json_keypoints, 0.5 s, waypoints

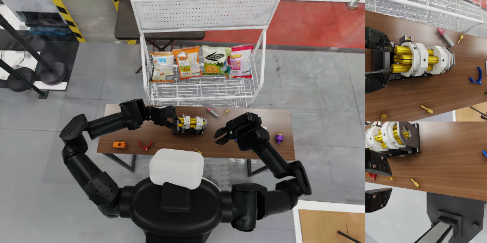R 331 -180 189, -15 51 -85, -99 -9 12, 23. L 443 41 122, 12 -55 -83, -99 -3 -13, 30. Camera 4 -26 1327, 35 2 -94, 5 -100 -1
{"right": {"points": [349.4, -240.8, 290.7, 352.0, -177.6, 186.5, 309.9, -181.6, 191.7]}, "left": {"points": [428.4, 106.4, 221.1, 418.5, 39.7, 118.7, 468.0, 41.3, 125.0]}}

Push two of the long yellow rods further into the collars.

{"right": {"points": [350.2, -241.1, 290.4, 351.7, -177.7, 186.4, 310.0, -181.9, 191.8]}, "left": {"points": [427.7, 96.1, 219.1, 419.0, 29.7, 116.4, 468.6, 31.3, 123.4]}}
